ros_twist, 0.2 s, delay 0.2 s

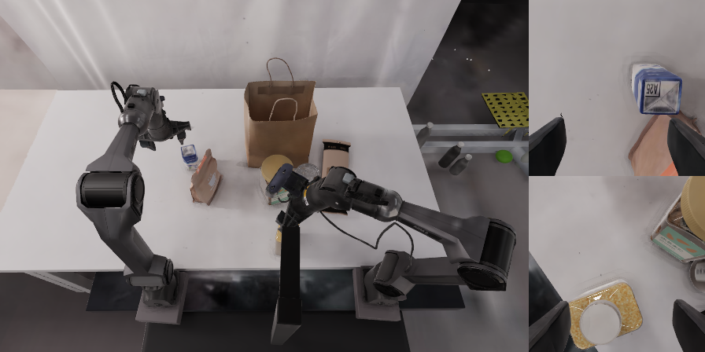R 139 -44 196, 22 34 -91, 83 -56 -1, 72. L 364 300 170, 18 5 -98, 28 -96 0, 71. Camera -183 14 900, 51 0 -86, 0 -100 0

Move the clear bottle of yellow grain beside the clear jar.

right_twist: {linear: {x: -0.030, y: -0.004, z: -0.004}, angular: {x: 0.00, y: 0.00, z: 0.00}}
right_gripper: {position: 0.072}
left_twist: {linear: {x: 0.000, y: 0.000, z: 0.000}, angular: {x: 0.00, y: 0.00, z: 0.00}}
left_gripper: {position: 0.072}
